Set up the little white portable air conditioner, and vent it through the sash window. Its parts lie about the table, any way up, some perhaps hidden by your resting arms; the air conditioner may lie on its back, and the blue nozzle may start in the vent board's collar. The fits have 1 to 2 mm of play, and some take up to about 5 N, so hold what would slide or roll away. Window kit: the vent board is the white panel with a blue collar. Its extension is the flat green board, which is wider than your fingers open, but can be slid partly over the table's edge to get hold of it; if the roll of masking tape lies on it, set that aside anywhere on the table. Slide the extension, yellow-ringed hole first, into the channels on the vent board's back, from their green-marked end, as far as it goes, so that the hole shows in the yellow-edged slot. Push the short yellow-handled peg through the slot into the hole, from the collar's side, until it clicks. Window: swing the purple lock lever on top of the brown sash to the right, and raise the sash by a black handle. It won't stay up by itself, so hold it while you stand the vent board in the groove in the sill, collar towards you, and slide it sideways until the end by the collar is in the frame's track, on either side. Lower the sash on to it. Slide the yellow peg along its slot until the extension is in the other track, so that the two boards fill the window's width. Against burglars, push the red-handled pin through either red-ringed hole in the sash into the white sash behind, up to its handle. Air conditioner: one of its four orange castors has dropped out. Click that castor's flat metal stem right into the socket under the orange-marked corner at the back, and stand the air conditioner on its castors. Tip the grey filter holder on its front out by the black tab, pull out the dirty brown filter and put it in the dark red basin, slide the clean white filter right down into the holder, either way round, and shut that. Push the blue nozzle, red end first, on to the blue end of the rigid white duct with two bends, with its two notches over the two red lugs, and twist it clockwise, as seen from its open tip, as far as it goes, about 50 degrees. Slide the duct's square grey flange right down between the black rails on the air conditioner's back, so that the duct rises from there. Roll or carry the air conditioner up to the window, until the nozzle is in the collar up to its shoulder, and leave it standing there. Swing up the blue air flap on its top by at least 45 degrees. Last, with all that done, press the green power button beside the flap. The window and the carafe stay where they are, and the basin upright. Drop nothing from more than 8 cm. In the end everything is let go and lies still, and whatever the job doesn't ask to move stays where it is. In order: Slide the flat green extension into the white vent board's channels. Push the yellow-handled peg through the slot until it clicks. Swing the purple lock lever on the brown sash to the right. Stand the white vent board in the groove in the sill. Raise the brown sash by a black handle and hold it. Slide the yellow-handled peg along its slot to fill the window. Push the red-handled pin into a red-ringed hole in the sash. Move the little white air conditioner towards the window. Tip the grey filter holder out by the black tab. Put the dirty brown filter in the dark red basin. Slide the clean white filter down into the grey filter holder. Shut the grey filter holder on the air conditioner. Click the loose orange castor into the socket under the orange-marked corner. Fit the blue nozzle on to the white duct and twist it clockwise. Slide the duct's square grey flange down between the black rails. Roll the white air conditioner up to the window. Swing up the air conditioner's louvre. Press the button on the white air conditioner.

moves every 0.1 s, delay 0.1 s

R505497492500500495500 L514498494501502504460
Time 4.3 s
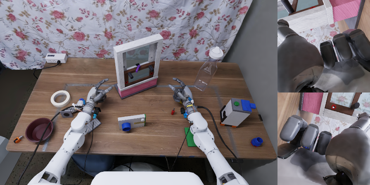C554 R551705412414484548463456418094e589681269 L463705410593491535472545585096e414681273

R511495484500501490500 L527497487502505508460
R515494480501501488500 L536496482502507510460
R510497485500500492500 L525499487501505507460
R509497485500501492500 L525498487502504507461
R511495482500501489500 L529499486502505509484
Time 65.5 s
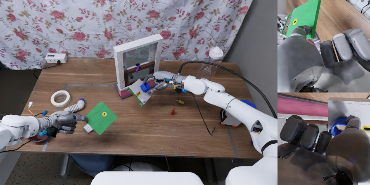C554 R516694398438577483526499403045e610637302 L447680344595530492475589537007e376630239

L527522505489496493496
L528522506489496493496
L527522505490497493496
L526523505490497493496e501496529
L528524504489497492496e502493533
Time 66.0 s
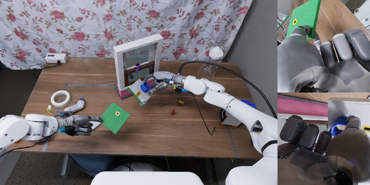C554 R516694398438577483526499403045e610637302 L461689347599515495487597519007e375626252

L527522505489497493496
L522519506491497495496
L517515507493498496496
L517509509495499496496
L517505509496499496496e506544506
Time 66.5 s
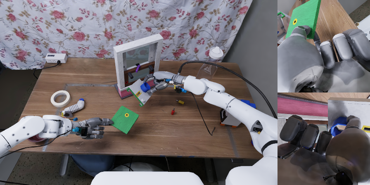C554 R516694398438577483526499403045e610637302 L471699349600504499496600503007e376626264

L514501506498499496496e507542500
L510496508500499497496
L505496510
L505498509e508523504
L505499507e508524503
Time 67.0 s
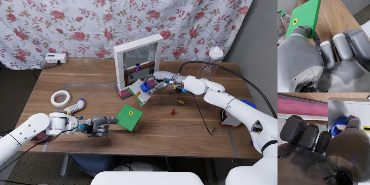C554 R516694398438577483526499403045e610637302 L476700352600501500499600500007e379640266

L505497507
L504496509
L503498506
L503499502
Le502506500
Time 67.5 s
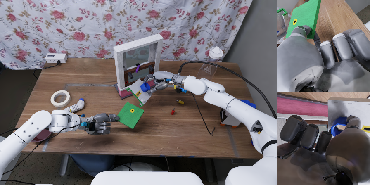C554 R516694398438577483526499403045e610637302 L478700355600501500499600500007e381647268

Le502505499
hold
hold
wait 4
L500500494505502504496
L500500489512505509496
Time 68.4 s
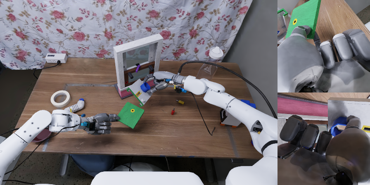C554 R516694398438577483526499403045e610637302 L478700355600502500498600501007e382648267

L502499484515506511496
L503498482514506511496
R501500500502500493490 L503499480514507511496e499502480
R502499500503499486490 L502500481514507511496e501507478
R500494499504498483490 L503498482514506510496
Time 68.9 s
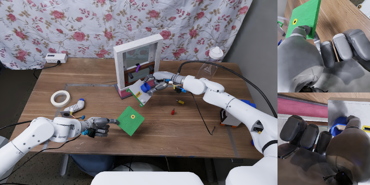C554 R517696398444581484526498403045e610636302 L478700349597523493480594528007e379644260

R500492500504497483490 L503498483514506511496
R500493500504497484490 L503499482514506511496
R500494501504498484490 L503500481514506511496e501502478
R498494499504498483490 L504500480514506510496e501502477
R497494498504497483490 L505500480513506510496
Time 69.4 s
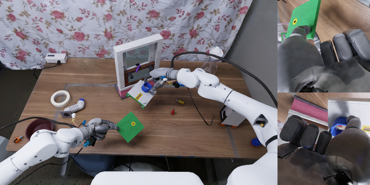C554 R518694398471595488528496404045e610629305 L477700342589545493466577554007e379644250

R497494499504497484490 L503499481513506510496
R498495500504497484490 L501500482514506511496
R499496499504497483490 L499500482513506511496
R499495499504498483490 L498500482512506511496
R498496499502499490490 L493499486512505512496
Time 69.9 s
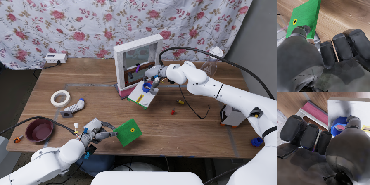C554 R519692398501600493530494405045e606624311 L476699336577563499459551575007e378640241

R497498499501499497490 L491499487512504512496e499487481
L488498489512503512496e500487480
L486498489512503512496
L482497492512503513496
R502500501 L481498492511502513496
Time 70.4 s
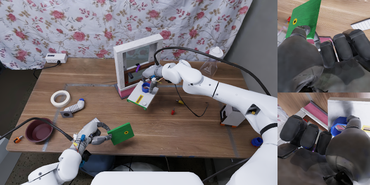C554 R518692398506600495531493405045e604622313 L469696334561578513456520587007e378633233

L480498493512502512496
L480498493512502512496
L477500495511501513496
L477500497511501513496
L478498507511499513496
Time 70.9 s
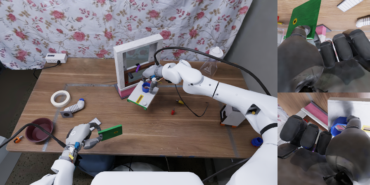C554 R518692398506600495531493405045e604622313 L458693334542585531458488590007e377625228

L478499515511497514496
L483497524510496513496
L487496528509495510496e499524525
L491494527508496508496e501526520
L497496517505498504496
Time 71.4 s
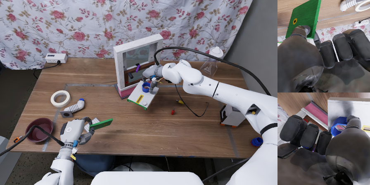C554 R518692398506600495531493405045e604622313 L448692343520585548457464583007e377629235

L498496514504498504496
L495497514504498504496e503517508
L497495515505498504496e504519503
L496498512503497502496
L497499510502498502496
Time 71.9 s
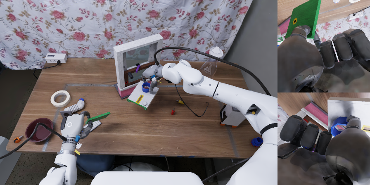C554 R518692398506600495531493405045e604622313 L445691350512583554457455578007e378636240

L498497509503499502496
L498498508503499502496e504513498
L498498508502499502496e505514495
L497501506501498501496
L498500505
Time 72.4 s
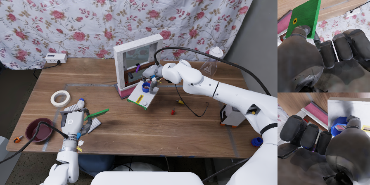C554 R518692398506600495531493405045e604622313 L443691354507582557457451576007e379642241

L500499503
hold
hold
hold
L493500495495498494496
L485502490490496488496
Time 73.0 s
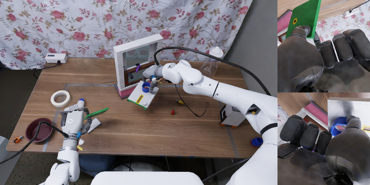C554 R518692398506600495531493405045e604622313 L443691354508582556455452576007e380642239

L478498488489495486496
L476497488489494486496
L475498488488494486496
L476498489489494486496
L477496491489494487496
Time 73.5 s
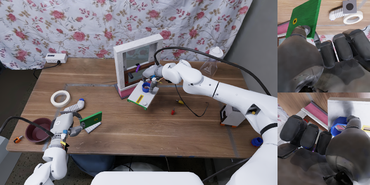C554 R518692398506600495531493405045e604622313 L434694348526589538440484579007e382638222

L480496492489494487496
L485495495490495486496
L488495496490495486496
L490495498490494486496
L493495500489494487496
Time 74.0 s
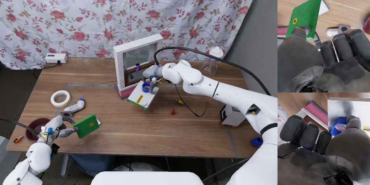C554 R518692398506600495531493405045e604622313 L428695342547586521434518573007e387640214

L498496501489494487496
L501495504490494487496
L505495504490495486496
L506495505490495486496
L507496506490495486496
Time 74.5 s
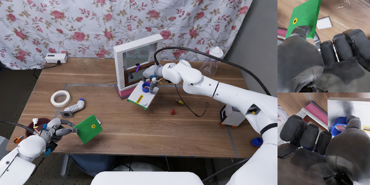C554 R518692398506600495530493405045e604622313 L430696340566574507436551558007e387648221

L508497506490494486496
L513498506489495486496
L518498507489495485496e494506533
L526498510489495485496e486491535
L525500512489494487496
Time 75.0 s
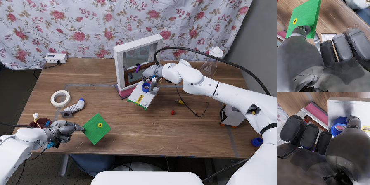C554 R518692398506600495530493405045e604622313 L439697340584554499450577539007e386655235

L528502513488494488496
L531502514489495488496e492493535
L520502512493497492496
L521504509493497492496
L530504507490496489496e489475522
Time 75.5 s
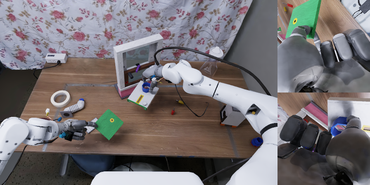C554 R518692398506600495530493405045e604622313 L453697345593536498465592520007e382651249

L524503506492497492496e488471518
L520508506491497493496
L528506505490496490496
L524505505492497492496
L519504507494498494496
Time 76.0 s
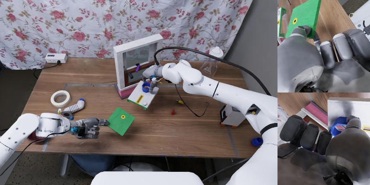C554 R518692398506600495530493405045e604622313 L467698347598518500482598503007e379644259

L518502508495498494496
L517501508496498495496
L514500507497499496496e507514510
L510499507498500497496e506512510
L507498508
